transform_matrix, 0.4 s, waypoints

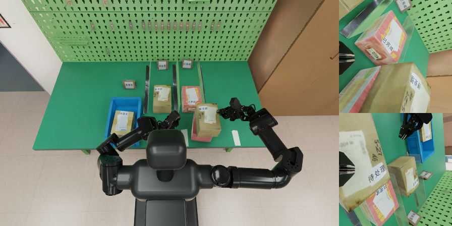R 445 -348 283, 41 67 -62, 88 -47 8, 0. L 447 -88 203, 64 -58 -51, -74 -65 -18, 0. Camera -170 -5 1337, 50 -2 -86, -1 -100 1
right matrix: 0.231 0.881 0.413 0.445 0.577 -0.466 0.670 -0.348 0.783 0.083 -0.616 0.283; gripper: 0.000
left matrix: 0.231 -0.737 0.636 0.447 -0.490 -0.652 -0.578 -0.088 0.841 -0.178 -0.512 0.203; gripper: 0.000

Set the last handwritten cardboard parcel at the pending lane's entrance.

right matrix: 0.281 0.867 0.412 0.446 0.561 -0.496 0.663 -0.396 0.779 0.045 -0.625 0.258
left matrix: 0.282 -0.735 0.617 0.445 -0.433 -0.672 -0.601 -0.136 0.856 -0.097 -0.508 0.204
